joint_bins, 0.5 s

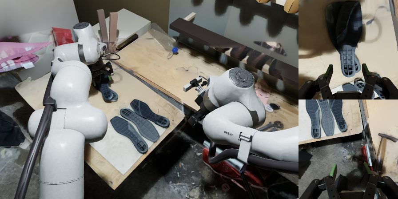R joints 42 -20 -21 -148 -5 142 -12, 437 -128 246, 19 15 -97, 62 -79 0, 66. L joints -1 55 4 -61 -9 110 -14, 752 306 85, -9 -10 -99, 36 -93 6, 71. Camera -29 80 1087, 55 -1 -83, -3 -100 0

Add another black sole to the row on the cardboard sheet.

126 128 130 128 130 128 125 195 128 128 129 128 127 128 128 212
